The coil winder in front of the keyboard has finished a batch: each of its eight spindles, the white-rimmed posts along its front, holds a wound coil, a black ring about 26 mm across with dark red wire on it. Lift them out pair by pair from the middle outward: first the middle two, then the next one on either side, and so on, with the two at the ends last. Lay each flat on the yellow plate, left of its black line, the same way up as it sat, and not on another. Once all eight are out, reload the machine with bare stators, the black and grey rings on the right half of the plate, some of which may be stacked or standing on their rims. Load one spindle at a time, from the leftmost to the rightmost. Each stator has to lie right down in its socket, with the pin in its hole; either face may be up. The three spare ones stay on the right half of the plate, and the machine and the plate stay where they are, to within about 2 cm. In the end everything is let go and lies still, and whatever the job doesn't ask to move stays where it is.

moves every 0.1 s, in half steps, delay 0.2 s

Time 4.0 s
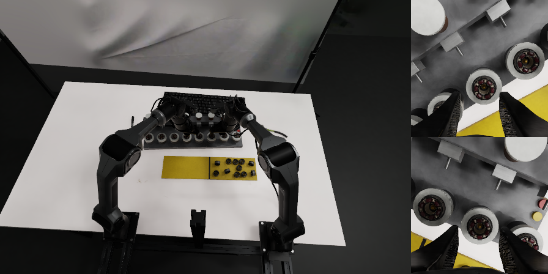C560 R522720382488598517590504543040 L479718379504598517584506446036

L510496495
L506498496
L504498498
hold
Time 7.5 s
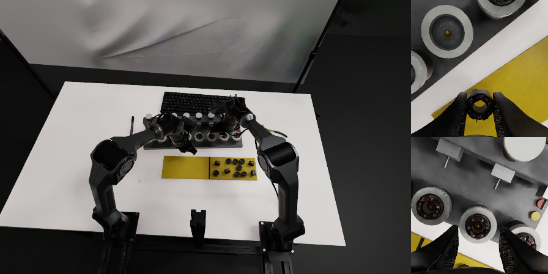C560 R523720382489598517590503544040 L476728359503599512578505437024

R466502498500492500500 L496524442506510494490
R448504498502490502500 L496520440506510494490
R432504497502486502500 L495518436506508496490
R438502496502488502500 L498510450506506496490
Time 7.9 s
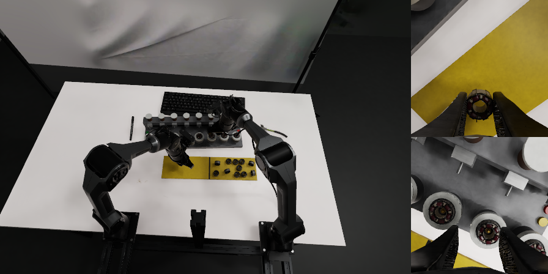C560 R517720382488598517588503547040 L473734348505599513574505433024

R438502496502488502500 L502498476504502496490
R440502496502488502500 L504490496
R446504498502490502500 L504486504
R456504497502492502500 L504488504
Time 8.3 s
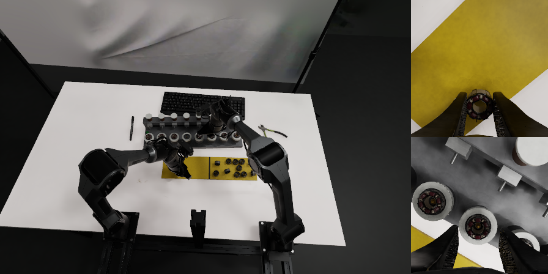C560 R506721382486597517584502555040 L472737342506599514571506430024

R464502497500494502500 L504490502
R470500498500494500500 L504488502
R474500498 L502490502
R478502498500496500500 L502494502
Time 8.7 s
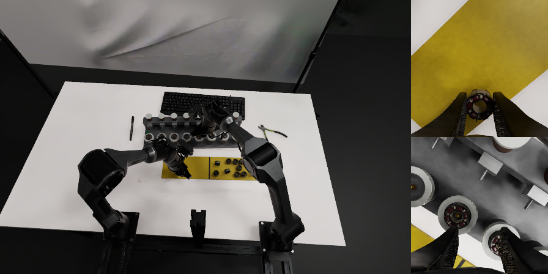C560 R499722382484597518581502559040 L473736342507599515572505430024

R482502497
R484502499500496502500
R484500499
R484500499
